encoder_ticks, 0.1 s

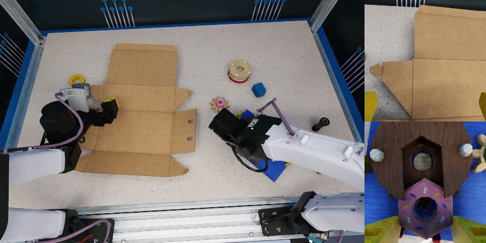R joints 41 84 44 -47 25 81, 218 -196 39, 33 -27 -91, -62 -78 1, 45. L joints 2 89 21 46 12 -4, 378 262 82, 90 -23 -37, -19 -97 14, 93. Camera -1 6 696, 42 -1 -91, -5 -100 -1
2516,3006,2553,1519,2331,2968,45,2072,3059,2284,2568,2183,2003,93

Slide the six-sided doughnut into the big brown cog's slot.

2502,3002,2550,1535,2327,2951,40,2072,3059,2284,2568,2183,2003,93
